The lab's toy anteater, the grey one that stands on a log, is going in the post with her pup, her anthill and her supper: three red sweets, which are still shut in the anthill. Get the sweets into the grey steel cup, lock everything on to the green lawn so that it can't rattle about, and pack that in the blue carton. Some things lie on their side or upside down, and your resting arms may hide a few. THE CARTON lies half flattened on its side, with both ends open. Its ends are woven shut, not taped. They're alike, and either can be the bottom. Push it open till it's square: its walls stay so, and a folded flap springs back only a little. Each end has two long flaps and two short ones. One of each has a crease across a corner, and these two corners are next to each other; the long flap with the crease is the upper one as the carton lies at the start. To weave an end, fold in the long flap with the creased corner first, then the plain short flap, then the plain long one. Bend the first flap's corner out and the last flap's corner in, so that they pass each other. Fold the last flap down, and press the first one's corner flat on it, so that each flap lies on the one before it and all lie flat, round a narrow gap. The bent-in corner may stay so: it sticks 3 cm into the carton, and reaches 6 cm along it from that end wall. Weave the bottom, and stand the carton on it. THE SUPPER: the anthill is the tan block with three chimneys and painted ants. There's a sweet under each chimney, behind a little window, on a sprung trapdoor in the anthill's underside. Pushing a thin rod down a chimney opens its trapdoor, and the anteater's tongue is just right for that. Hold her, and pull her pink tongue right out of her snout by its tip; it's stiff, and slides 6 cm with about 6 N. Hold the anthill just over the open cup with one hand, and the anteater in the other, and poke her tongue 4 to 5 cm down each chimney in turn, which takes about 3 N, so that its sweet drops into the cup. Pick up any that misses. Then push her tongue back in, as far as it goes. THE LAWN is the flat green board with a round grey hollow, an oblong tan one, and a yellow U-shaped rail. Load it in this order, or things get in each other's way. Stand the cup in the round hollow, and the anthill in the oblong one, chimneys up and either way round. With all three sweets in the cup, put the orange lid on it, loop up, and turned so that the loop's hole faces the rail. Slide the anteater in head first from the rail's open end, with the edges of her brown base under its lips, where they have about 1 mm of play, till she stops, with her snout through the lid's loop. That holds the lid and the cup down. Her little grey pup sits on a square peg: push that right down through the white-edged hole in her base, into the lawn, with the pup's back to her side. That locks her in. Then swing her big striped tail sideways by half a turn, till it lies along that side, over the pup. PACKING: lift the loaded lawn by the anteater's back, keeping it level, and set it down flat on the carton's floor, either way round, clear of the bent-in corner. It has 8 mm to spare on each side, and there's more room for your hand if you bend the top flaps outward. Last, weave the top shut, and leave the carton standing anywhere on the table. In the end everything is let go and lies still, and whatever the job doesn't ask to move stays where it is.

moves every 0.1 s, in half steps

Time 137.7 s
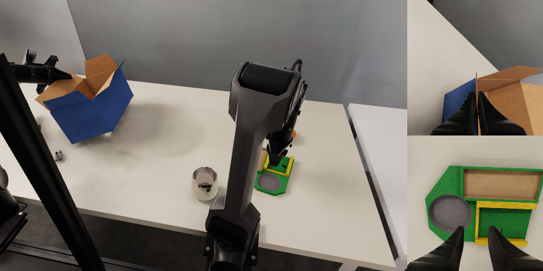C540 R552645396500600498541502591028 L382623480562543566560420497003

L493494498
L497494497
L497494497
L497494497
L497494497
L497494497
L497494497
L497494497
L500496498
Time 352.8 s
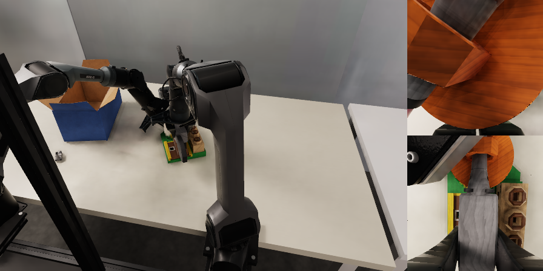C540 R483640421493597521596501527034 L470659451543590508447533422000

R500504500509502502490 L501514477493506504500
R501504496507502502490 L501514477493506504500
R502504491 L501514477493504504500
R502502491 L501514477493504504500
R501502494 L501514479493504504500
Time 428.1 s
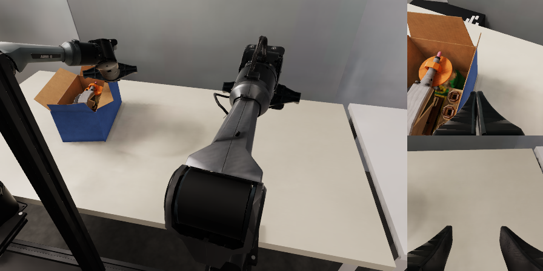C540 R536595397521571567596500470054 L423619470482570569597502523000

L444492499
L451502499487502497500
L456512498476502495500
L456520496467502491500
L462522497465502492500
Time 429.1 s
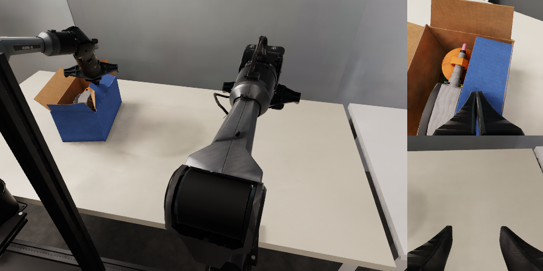C540 R536595397521571567596499470054 L409623470487583554597501523000

L489530496
L491530496
L491528496
L493522498
L493516498
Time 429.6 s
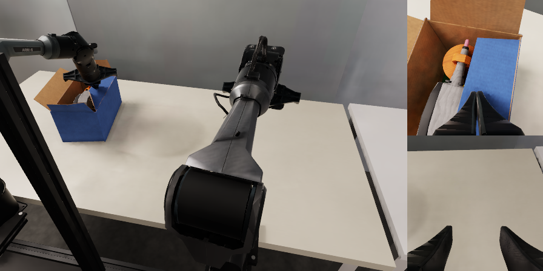C540 R536595397521571567596499470054 L408626470487583554597501522000

L495512497
L498512499
L498512499
L498510499
L498510499
L498510499
L498510499
L500510498
L500510498
L500510498
L500508498
L500508498
L500508498
L500508498
L498470500498498499500
L495432503499496496500
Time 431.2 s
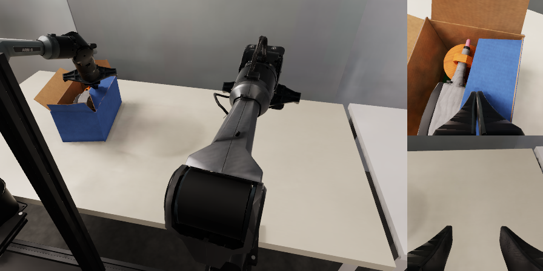C540 R536595397521571567596499470054 L407625470487584553597501524000

L493418512501486485500
L492416518502478475500
L493422524506474466500
L496428526506472464500
L499434529506472464500
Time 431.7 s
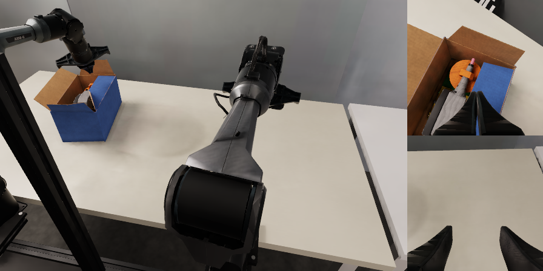C540 R536595397521571567596499470054 L405614474491585552592487537000

L502438533507472461500
L503444536507472461500
L503446540509472461500
L502450545510472463500
L503452547510474463500
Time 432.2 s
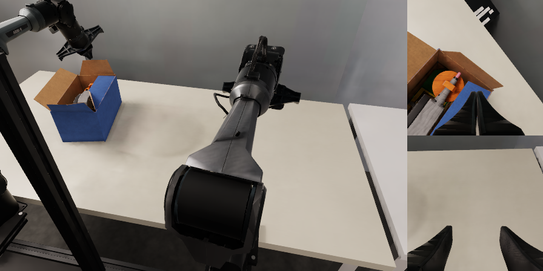C540 R536595397521571567596499470054 L403604484502583555574462556000

L502460551509474461500
L502466551509474461500
L500476553507474461500
L501480557507474461500
L502492561507474459500
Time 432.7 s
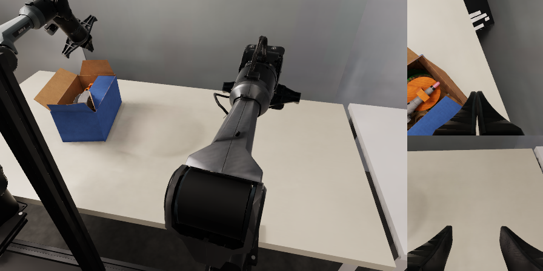C540 R536595397521571567596499470054 L401604495510581558549445568000

L500500562507472459500
L501514555504476464500
L503520549501480471500
L505516538501486477500
L508510523499492486500
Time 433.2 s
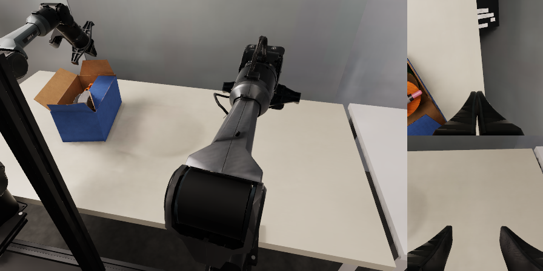C540 R536595397521571567596499470054 L400612504515581557526441577000

L511504512498496492500
L511500504497500497500
L510500498496500499500
L508498498496502499500
L508496498498502499500
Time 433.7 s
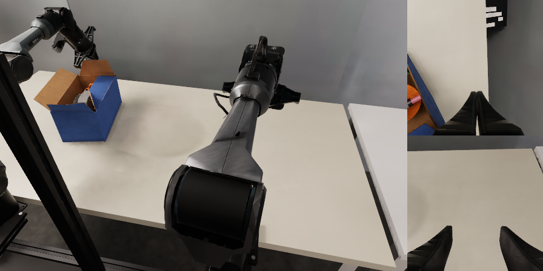C540 R536595397521571567596499470054 L400618505514584553523445580000

L508496498498502499500
L510496498498502499500
L510494498
L510488498
L508484498
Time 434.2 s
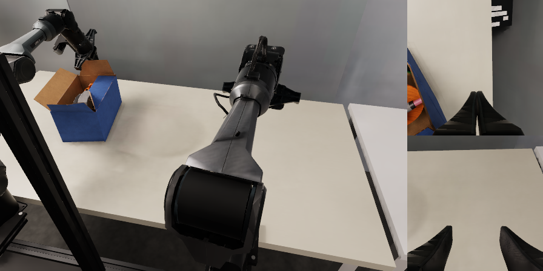C540 R536595397521571567596499470054 L400620505514585550524448582000

L508484498
L508484498
L510484498
L510484498
L508484498
L508484498
L508484498
L508484498
L508484498
L506484499
L506486499
L506486499
L506484499
L506486499
L510480471
L513474441
L517474424
